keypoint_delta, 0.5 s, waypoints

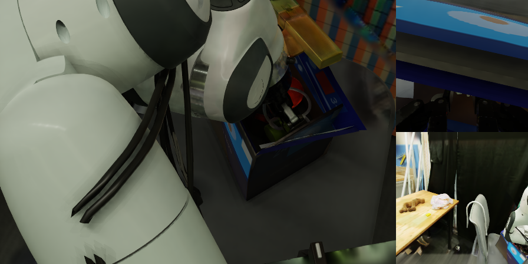R 125 1045 491, 29 96 -5, -50 19 85, 29. Camera 810, -1 91 41, 100 1 0

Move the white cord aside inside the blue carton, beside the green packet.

R501503499508498487493504513
